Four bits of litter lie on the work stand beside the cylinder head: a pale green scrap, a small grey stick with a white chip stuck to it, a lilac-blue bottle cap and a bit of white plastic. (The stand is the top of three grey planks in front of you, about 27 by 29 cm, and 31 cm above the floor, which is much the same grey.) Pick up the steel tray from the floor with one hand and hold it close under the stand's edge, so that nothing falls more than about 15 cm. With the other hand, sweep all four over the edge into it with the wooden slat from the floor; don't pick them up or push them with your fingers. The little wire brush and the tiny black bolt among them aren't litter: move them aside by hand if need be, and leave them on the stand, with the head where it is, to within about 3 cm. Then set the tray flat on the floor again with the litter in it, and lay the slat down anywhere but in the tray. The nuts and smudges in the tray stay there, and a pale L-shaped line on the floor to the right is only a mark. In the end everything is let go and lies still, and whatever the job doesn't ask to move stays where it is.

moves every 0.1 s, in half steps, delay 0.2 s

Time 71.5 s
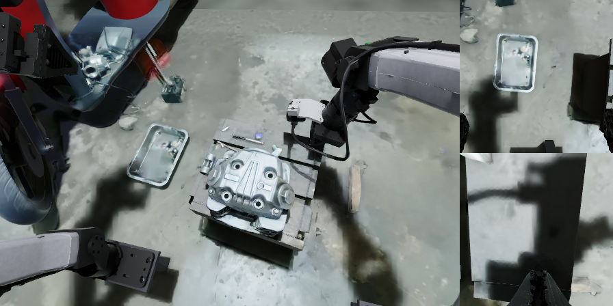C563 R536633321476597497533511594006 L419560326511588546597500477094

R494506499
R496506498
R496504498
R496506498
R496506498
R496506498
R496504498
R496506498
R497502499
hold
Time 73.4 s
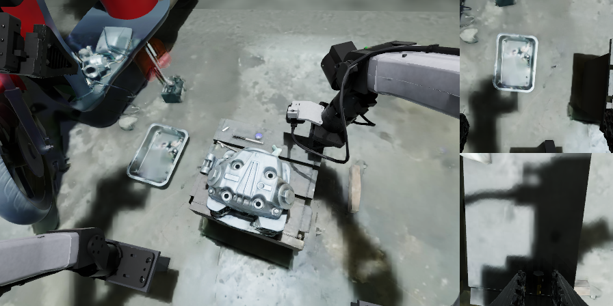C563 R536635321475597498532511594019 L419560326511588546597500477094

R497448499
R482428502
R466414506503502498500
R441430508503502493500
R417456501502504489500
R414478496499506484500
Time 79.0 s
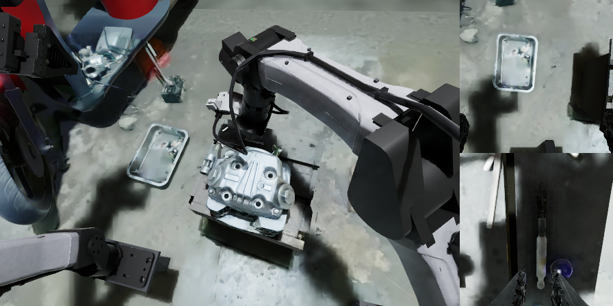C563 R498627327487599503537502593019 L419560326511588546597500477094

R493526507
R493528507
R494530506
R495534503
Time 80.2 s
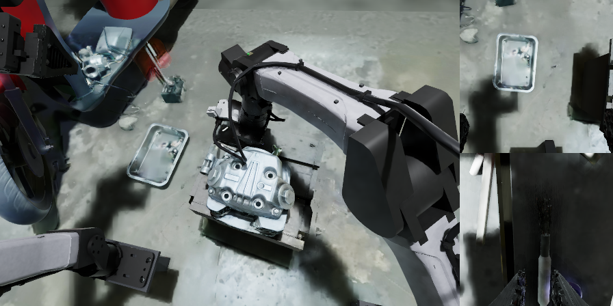C563 R497633327488599503537502593019 L419560326511588546597500477094

R498534504
R499534503
R500500500
hold
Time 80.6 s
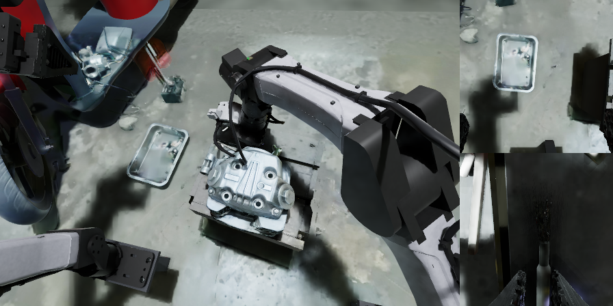C563 R497635327488599503537502593019 L419560326511588546597500477094

R500500500
R498498501
R498496501
R500494500
R500494500
R500494500500500500488
R500494500500500500488
R500494500501500502494
R498496501
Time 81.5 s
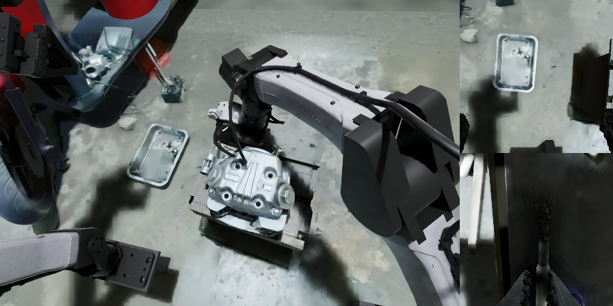C563 R497635327488599503537502593008 L419560326511588546597500477094

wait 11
R500472500502504499500
R503448501500510500500
R509438496501520502500
R516432492501528502500
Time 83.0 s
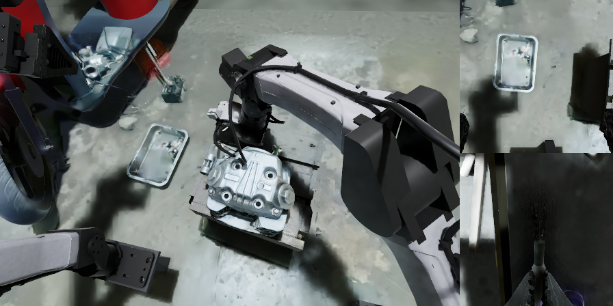C563 R497634327488599503538502593007 L419560326511588546597500477094

R531444482501538502500
R544454476500548500500
R551464476501554502500
R547470488507558503500
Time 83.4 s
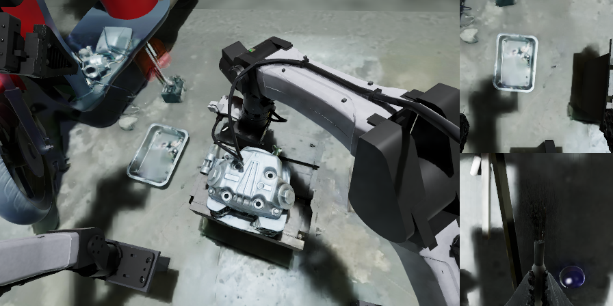C563 R499630324488599503549503587007 L419560326511588546597500477094

R550474496509560503500
R549472502512562504500
R548472504513562506500
R549472502513562506500
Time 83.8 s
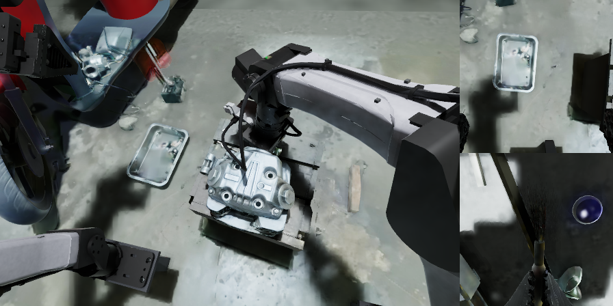C563 R506629317492600502570504572007 L419560326511588546597500477094

R549472502512562504500
R549474502512560504500
R549476499509560503500
R551478498509560503500
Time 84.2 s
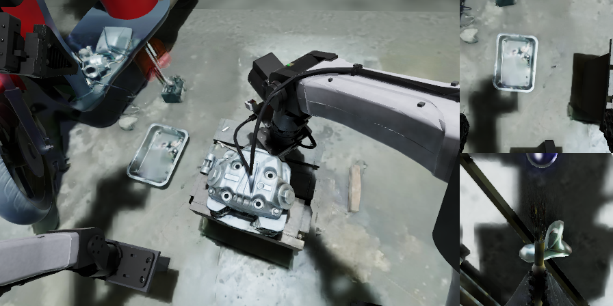C563 R514628314493600506587503549007 L419560326511588546597500477094

R552478495509562503500
R552478492508562502500
R551478493508562502500
R552480495510560501500
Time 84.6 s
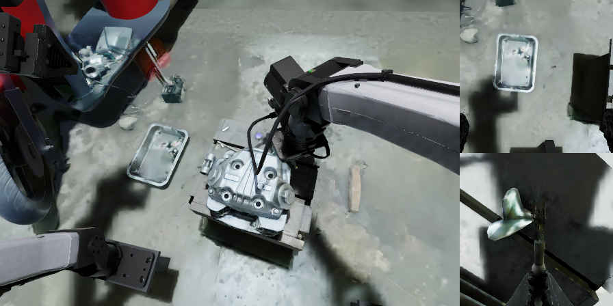C563 R522628310496600508598503519007 L419560326511588546597500477094

R547488496510560501500
R544492495510558501500
R530500502510552501500
R520504506510546501500
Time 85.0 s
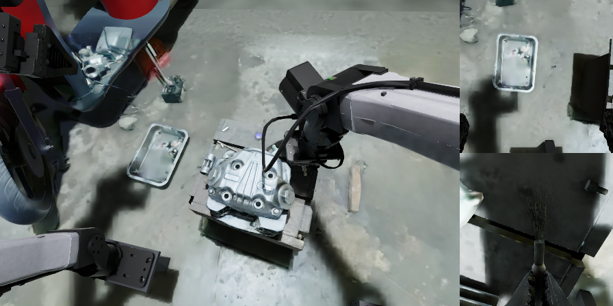C563 R527628306498600508600502495007 L419560326511588546597500477094

R512502511510534501500
R510500512510526501500
R508502512509520499500
R508498512509514499500
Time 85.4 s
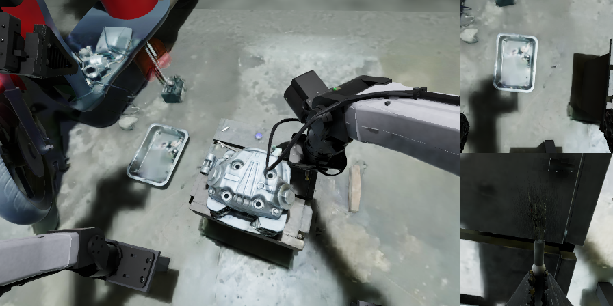C563 R530631305500600509597503474007 L419560326511588546597500477094

R508500512508510497500
R509504511508506497500
R509510511506504498500
R508508509505502497500
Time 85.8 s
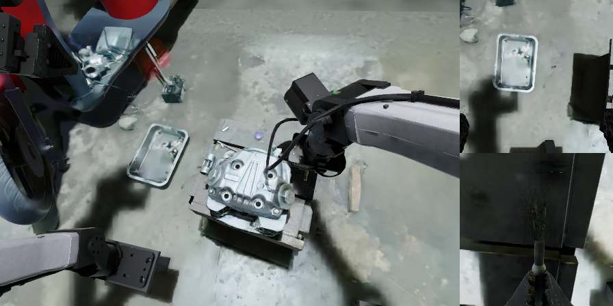C563 R530632305500599510595503469007 L419560326511588546597500477094

R509504511505502497500
R507502510505502497500
R510502508
R510502508
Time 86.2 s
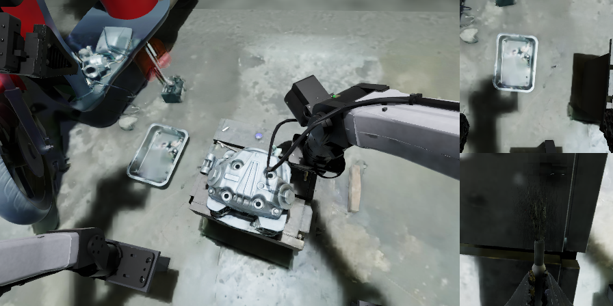C563 R530633305499599511595504469007 L419560326511588546597500477094

R510502505
R510500508
R510500505
R509500506
R510500505
R512500507
R510500508
R510500505
R509500506
R510500508
R509500506
R509500506
R512500507
R510500508
R509500506
R509500506
R510500508
R510500505
R509500506
R512500507
R510500508
R509500506502502496518 L493520507499500498460
R509500506502502496518 L487540513496502498460
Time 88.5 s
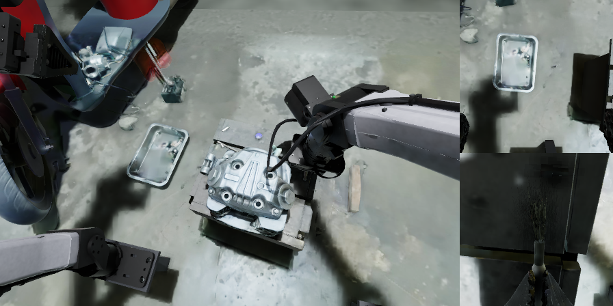C563 R530633305499599512595504469007 L419560326511588546597500477094

R513482508502502496511 L479564523494502494467
R514464510 L479570530497506492487
R512452514 L482566535501508490493
R522440512 L486566540502512489500
